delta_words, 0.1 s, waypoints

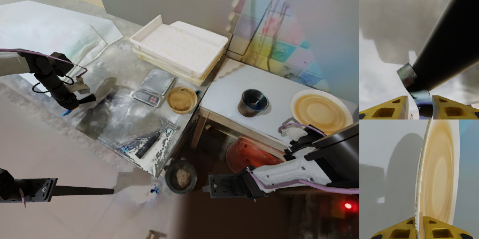R 526 540 234, 57 35 74, 26 -93 25, 3. L -489 565 359, -8 99 -8, 74 0 -68, 20. Camera 615, 0 89 46, 100 0 0

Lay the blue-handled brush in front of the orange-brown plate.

R right 0 tipaway 0 close 3 L right 19 up 1 near 5 tipnear 2 ccw 15 tipleft 1 close 20
